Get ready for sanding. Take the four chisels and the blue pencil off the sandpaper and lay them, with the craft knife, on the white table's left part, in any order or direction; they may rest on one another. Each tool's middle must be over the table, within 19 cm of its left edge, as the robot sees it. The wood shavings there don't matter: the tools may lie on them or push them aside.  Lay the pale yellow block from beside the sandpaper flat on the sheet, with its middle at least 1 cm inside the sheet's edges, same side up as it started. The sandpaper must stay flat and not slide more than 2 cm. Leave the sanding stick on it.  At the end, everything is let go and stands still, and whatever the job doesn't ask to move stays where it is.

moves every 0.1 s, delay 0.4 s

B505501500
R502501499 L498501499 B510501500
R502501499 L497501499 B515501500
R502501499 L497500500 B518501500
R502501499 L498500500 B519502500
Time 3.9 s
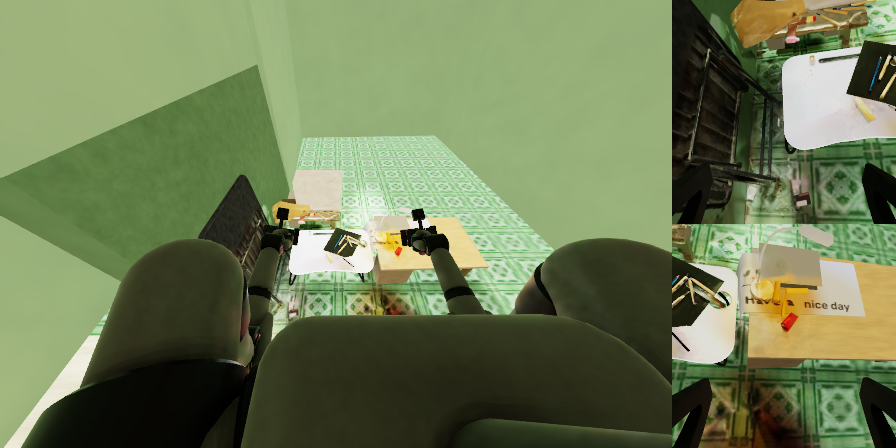C546 R587654387514566574598479500089e575603270 L445653386487565575598519500089e456602269

R502501498 L498501499 B519502500
R502501499 L498501499 B519502500
B519502501
B519503501
B519503500
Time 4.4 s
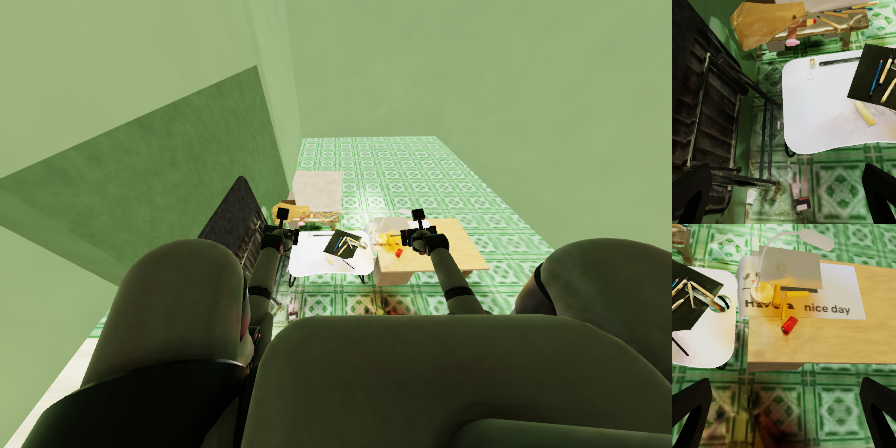C547 R582657383514566574598479500089e570606266 L439656383487565575598519500089e451605265

B519503500
B519502501
B518502501
B518502500
B518503500
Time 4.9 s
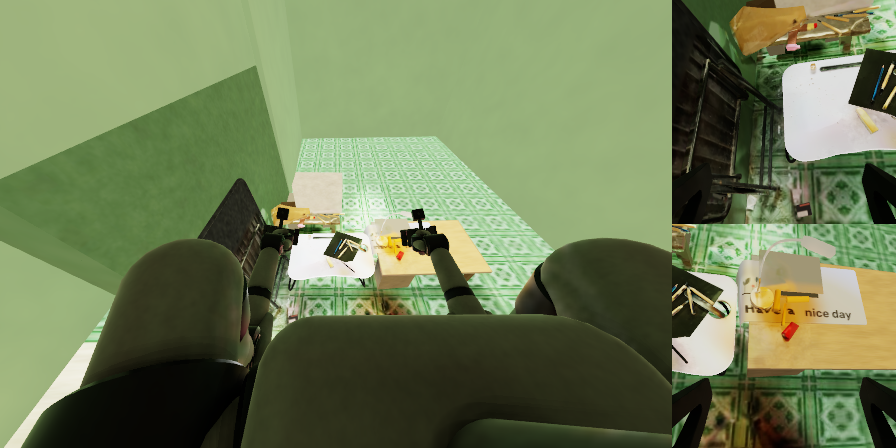C546 R586656385516566574598479498089e571604268 L444655388489565575598519497089e453604270

B519503501
B519503501
B519502500
B519502500
B519502501
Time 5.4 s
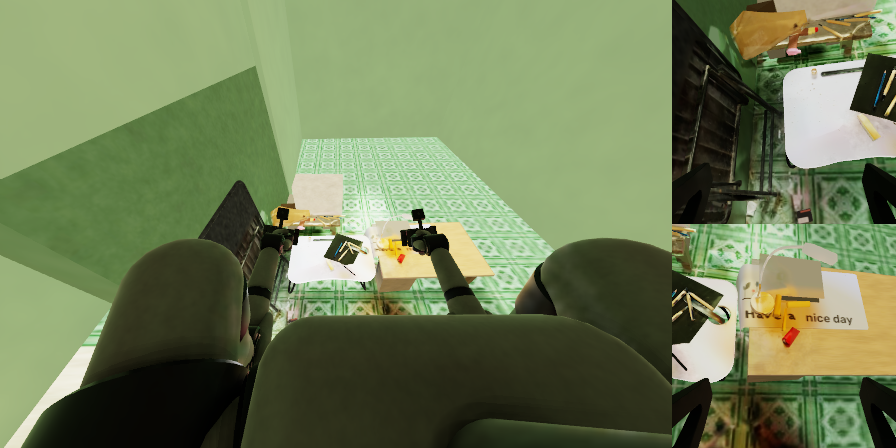C546 R582657385515566574598479500089e570605268 L440656386488565575598519499089e451604269

B519502501
B519503501
B519503500
B519503500
B519502501
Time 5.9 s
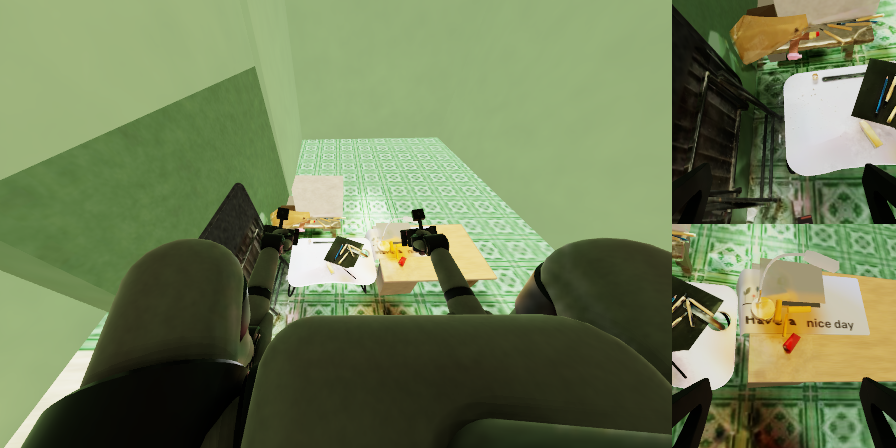C546 R586656383514566574598479500089e574604266 L444654384488565575598519499089e455603266

B519502501
B519502501
B519503500
B519503500
B519503501
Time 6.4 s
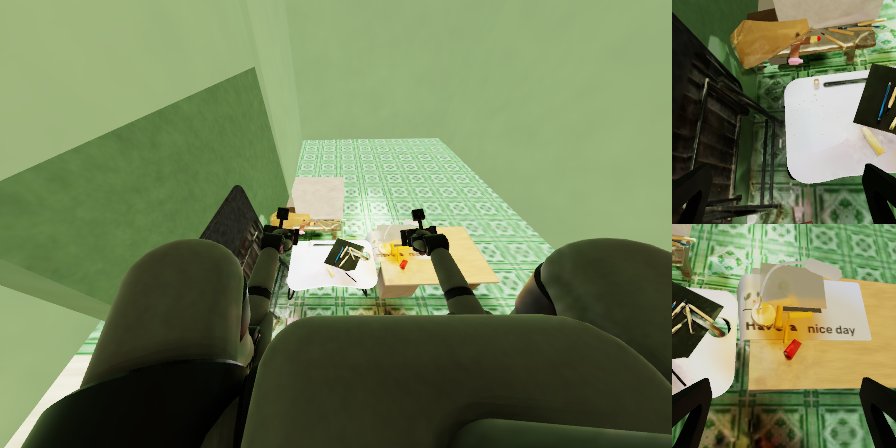C546 R583658388514566574598479500089e572606271 L441657388487565575598519500089e453606270

B519502501
B519502500
B519502500
B519502501
B519503501
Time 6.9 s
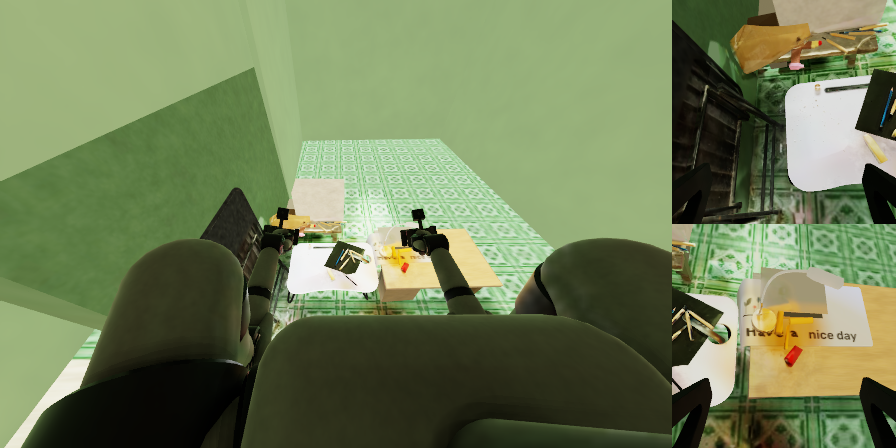C547 R587657384514566574598479500089e575605267 L445656384487565575598519500089e456605267

B519503500
B519503500
B519502501
B519502501
B518502500
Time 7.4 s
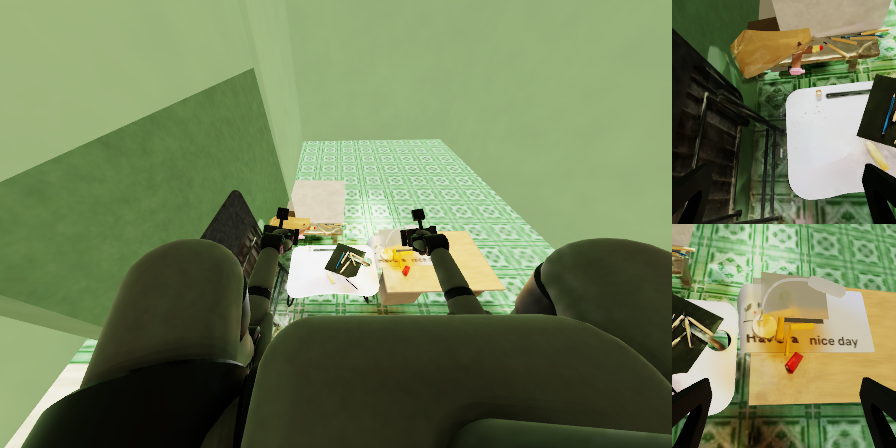C547 R582658385514566574598479501089e571606267 L440656384487565575598519500089e452605267

B518503500
B518503501
B519503501
B519502501
B519502500
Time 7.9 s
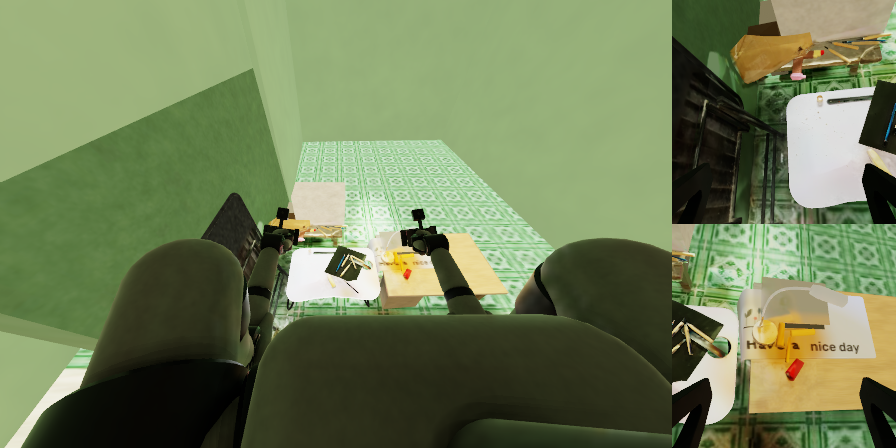C546 R585654386514566574598479501089e574602268 L443653385487565574598519500089e455601267

B519502500
B519502501
B519503501
B519503500
B519503500
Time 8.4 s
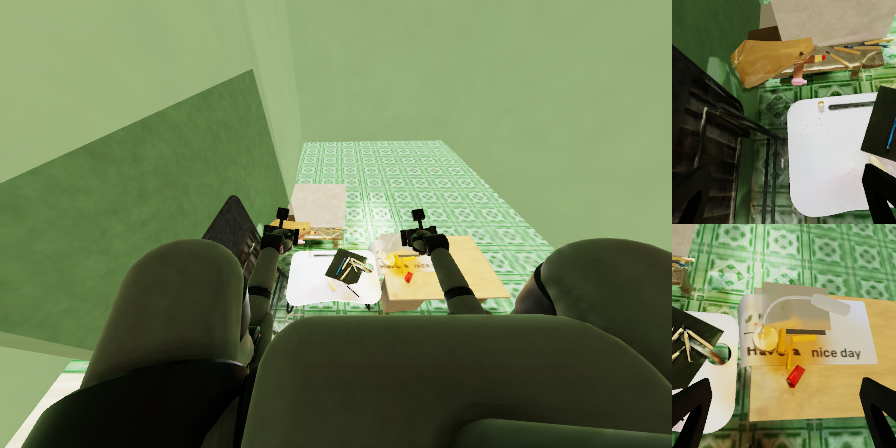C546 R584655386514566574598479500089e572604269 L442654386488565575598519499089e453603268

B519502501
B519502501
B519502500
B519503500
B519503501
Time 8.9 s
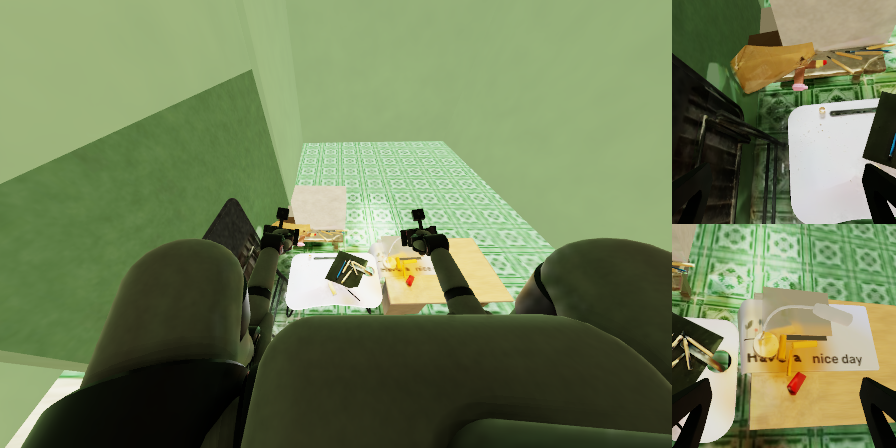C546 R584655386514566574598479500089e573604269 L442654386487565575598519499089e454603269

B519503501
B519502500
B519502500
B519502501
B519502501
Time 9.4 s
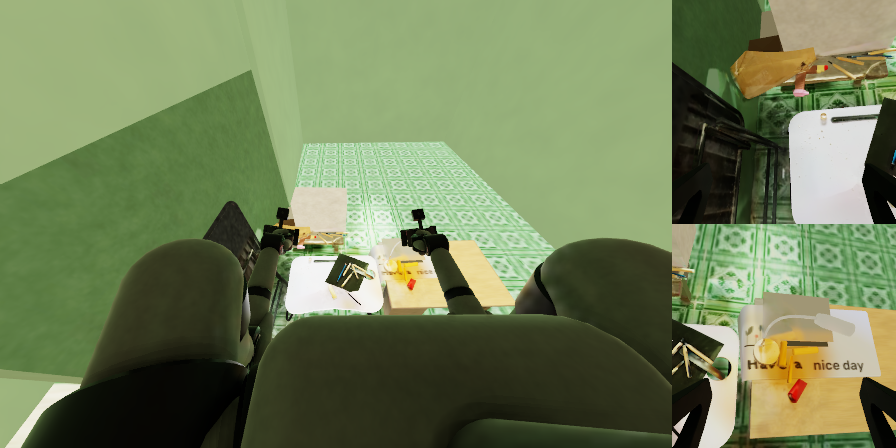C546 R583652389514566574598479500089e572600272 L441651389487565575598519500089e453600271

B519503500
B519503500
B519503501
B519502501
B519502501
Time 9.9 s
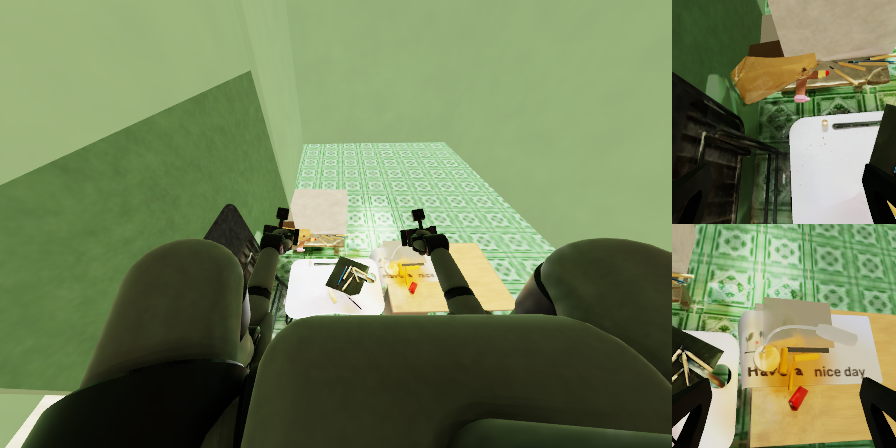C546 R586654384515566574598479499089e573602267 L444653385488565575598519499089e454601267

B519502500
B519503500
B519503501
B518503501
B518502500
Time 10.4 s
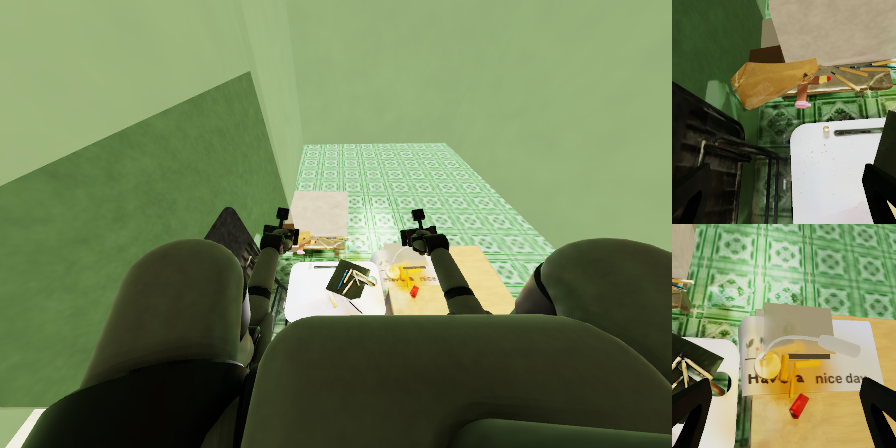C546 R588655387514566574598479501089e577603269 L446654386487565574598519500089e458602268

B518502500
B519502501
B519502501
B519503500
B519503500
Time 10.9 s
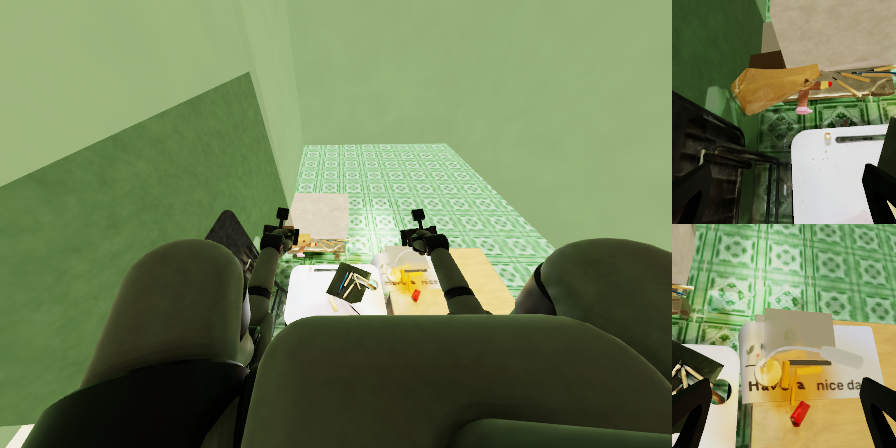C546 R587654384515566574598479499089e574603267 L444653386488565575598519499089e455602268

B519503501
B519502501
B519502501
B519502500
B519503500
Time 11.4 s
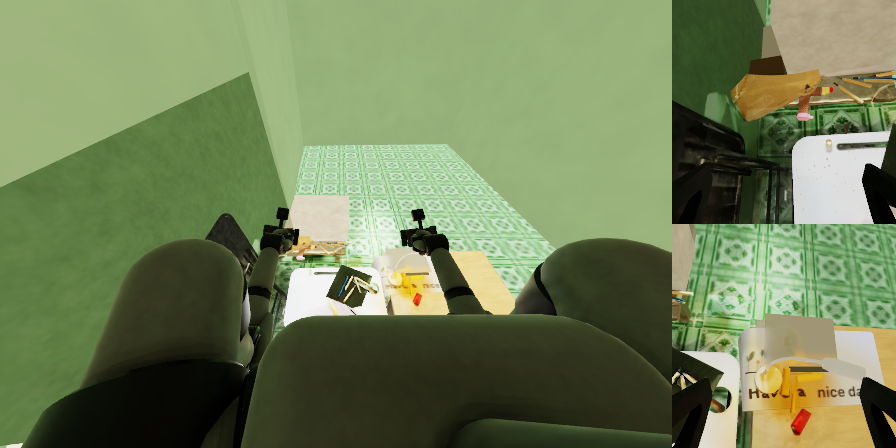C546 R582654383514566574598479500089e570603266 L440653384487565575598519499089e451602266

B519503501
B519503501
B519502500
B519502500
B519502500
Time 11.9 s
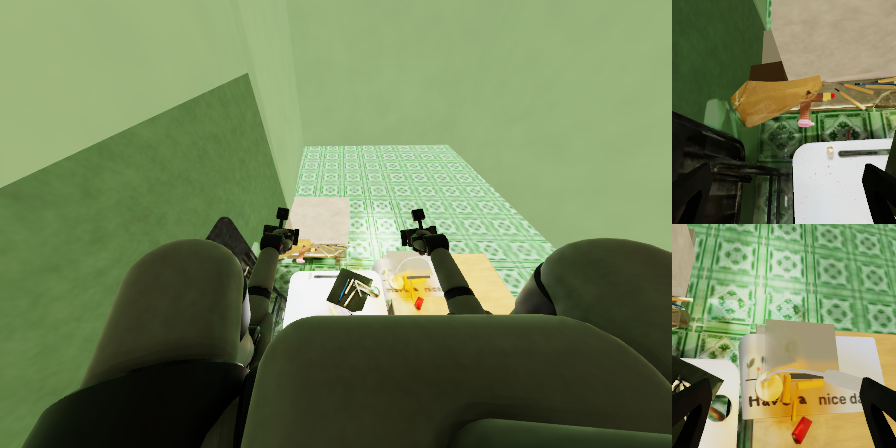C546 R584657385515566574598479500089e572606268 L442656386488565575598519499089e453605268

B519502501
B519503501
B519503500
B519503500
B519502501
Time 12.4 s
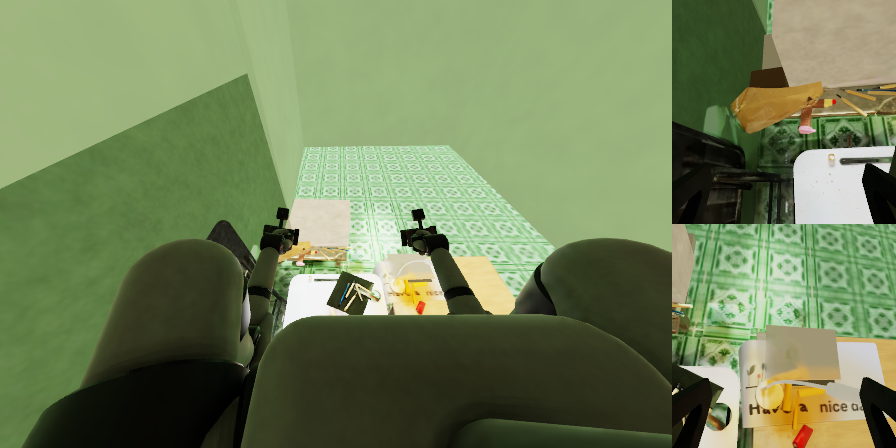C546 R587656390514566574598479501089e576604272 L445655389487565574598519500089e457604271

B519502501
B519502501
B519502500
B519503500
B519503501
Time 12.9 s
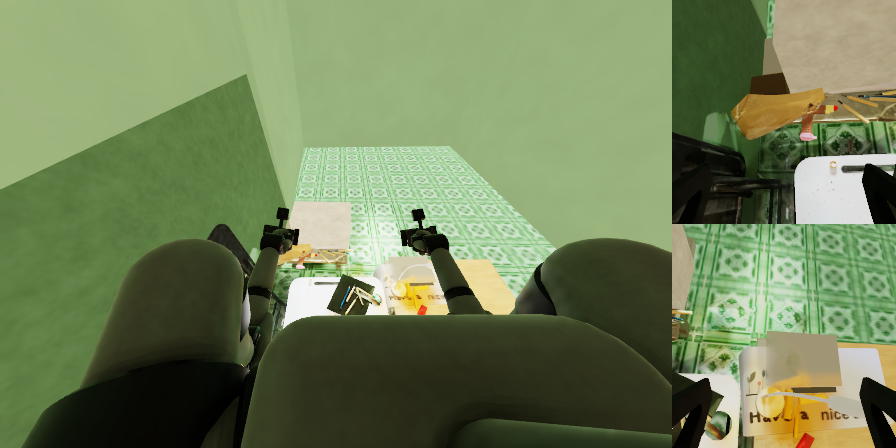C547 R586658384514566574598479501089e575606267 L444656384487565574598519500089e456605266

B519503501
B514502500
B509502500
hold
hold
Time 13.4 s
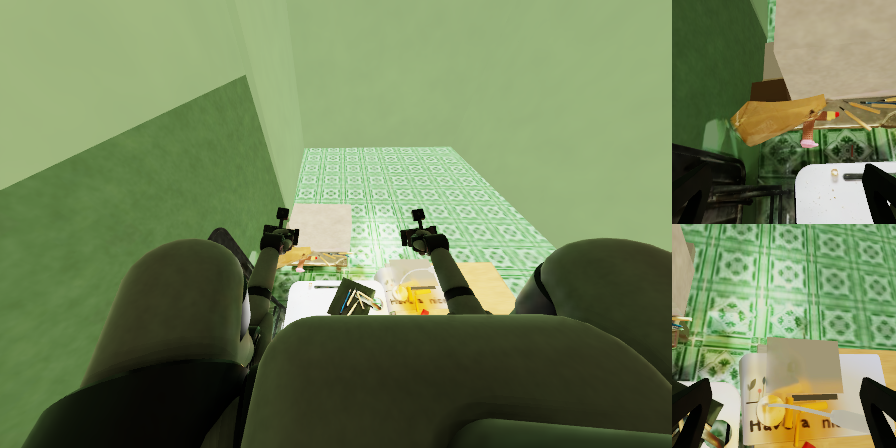C547 R582659385515566574598479500089e569607268 L440658386488565575598519499089e450607268

hold
hold
R494512492498498500500 L501511500497502500500
R488524485496496500500 L501523499495503501500
R483533480495494500500 L502529498494504501500
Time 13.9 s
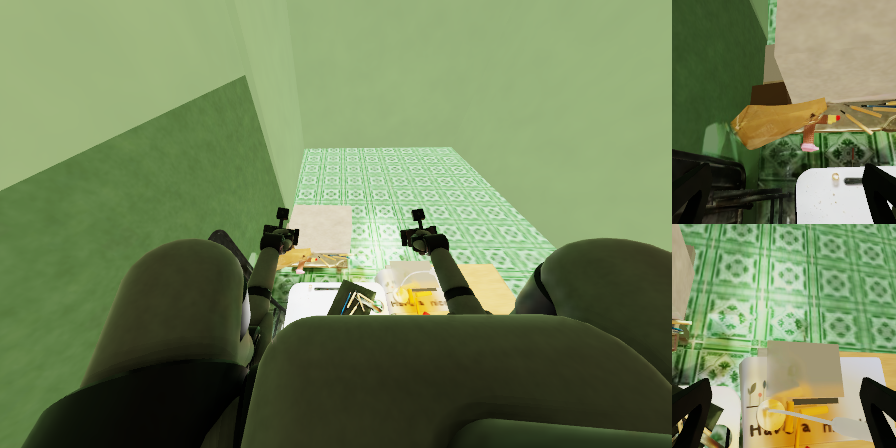C546 R588654386514566574598479500089e576602269 L446653386487565575598519500089e457601269

R491525484496496500500 L504516500496503500500
R493521486496496499500 L503514502496503501500
R489524485496495499500 L504519503495504501500
R484529482495494500500 L505526501494505500500
R491521486496496500500 L504516500497503500500
R492521486496496500500 L504514502497503501500
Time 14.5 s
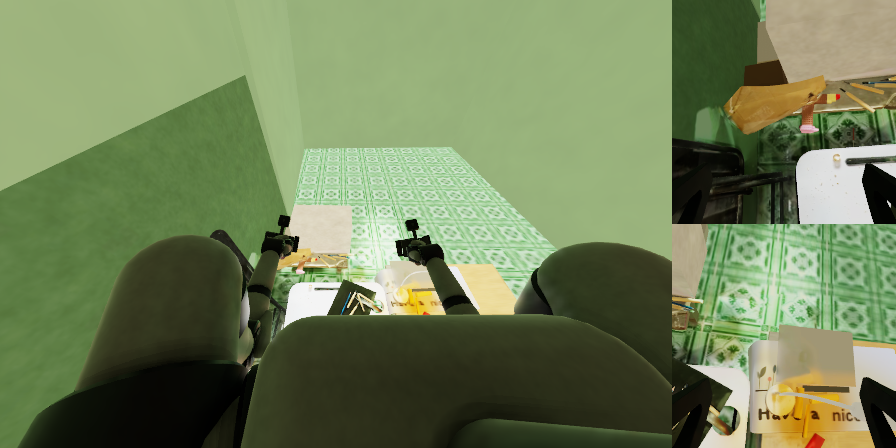C546 R583664380510570571598479507089e576603266 L445663384489572569598520495089e457600272

R489524485497495499500 L505519503496504501500
R485529482496494500500 L506526501494505500500
R485532480495494500500 L506525501494505500500
R485532480494495500500 L504521504495504500500
R489518488496497500500 L504509506498502500500
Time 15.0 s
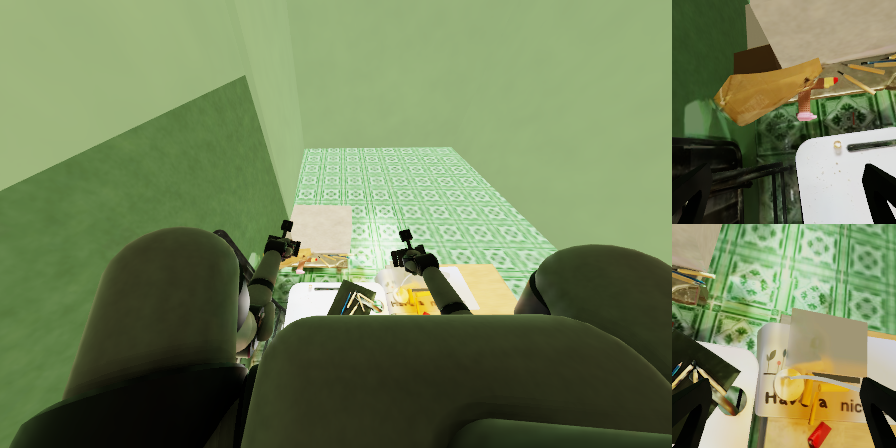C546 R578675374506574567597479515089e576604264 L445674384491577564597521488089e458596279

R490515491498496500500 L515507508498504499500
R485521489497495501500 L515517507496505499500
R483530482495494501500e503533486 L513529500494504499500e506526505
R489522489497496500500e504534485 L506528500494501499500e498526504
R491524487497497500500e507535486 L502528502494502500500e496527506
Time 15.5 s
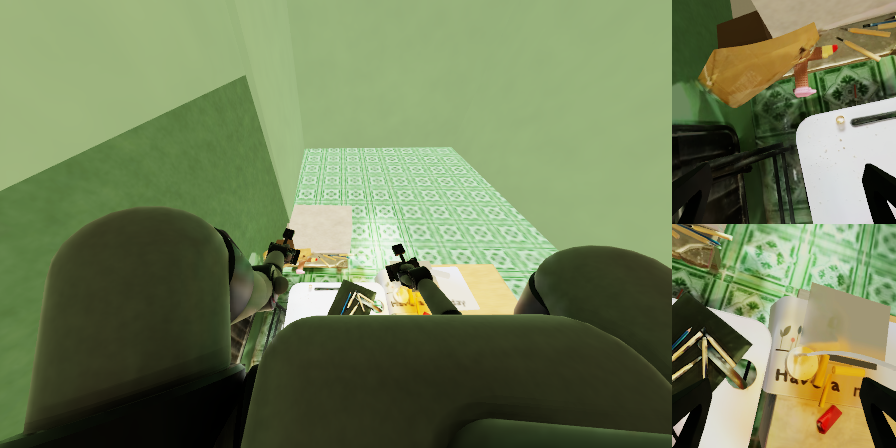C546 R573688365502579561595479523089e575605263 L444685383493582556596522481089e465588293

R489529486497496500460 L502529504495503500460
R487536481495495500460 L499529501495504501460
R490528484496497501460 L499524501495501500460
R493523488497497501478 L502521503496501500477
R490527488497496500493 L503522504497503500493
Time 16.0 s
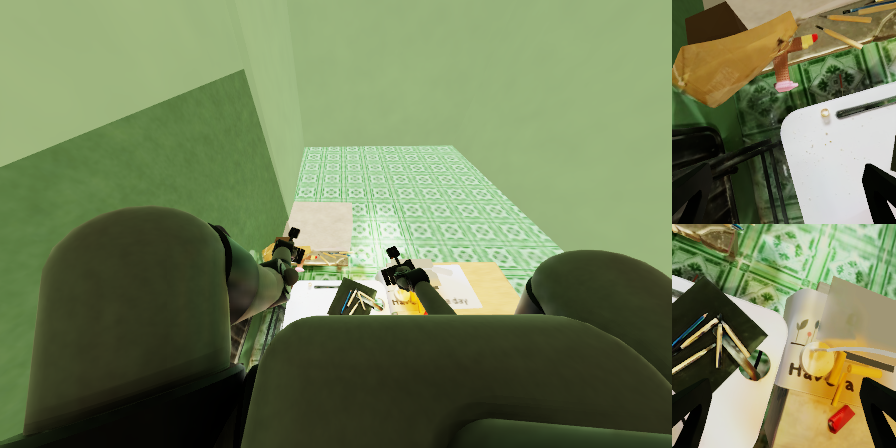C546 R567690361498582558593481530083e575607260 L449688384498586551594519473082e469588296

R491522490497497500500 L502519502497503500500
R489525488497496501500 L502524498496503501500
R494517492498497501500 L502518499496502501500
R493520489497498501500 L502516502497502500500
R489526486496496500500 L502521500497504501500
